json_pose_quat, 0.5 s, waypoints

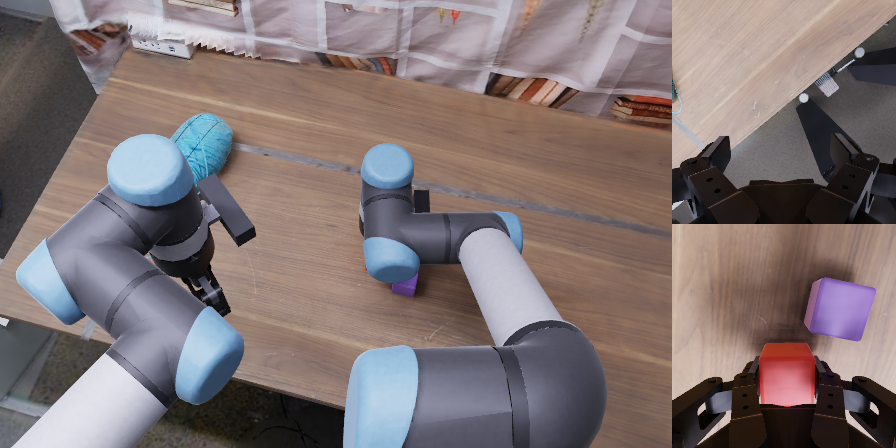R 572 42 38, -1 0 -100, -98 -21 1, 39. L 334 251 305, 0 1 -100, -65 -76 -1, 85. Camera 25 -17 1132, 47 12 -87, 24 -97 0
{"right": {"position": [0.572, 0.042, 0.038], "rotation": [0.005, 0.777, -0.630, -0.003], "gripper": 0.039}, "left": {"position": [0.334, 0.251, 0.305], "rotation": [0.004, -0.939, 0.345, 0.000], "gripper": 0.085}}

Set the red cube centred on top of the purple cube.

{"right": {"position": [0.574, 0.042, 0.088], "rotation": [0.001, 0.777, -0.630, 0.001], "gripper": 0.000}}
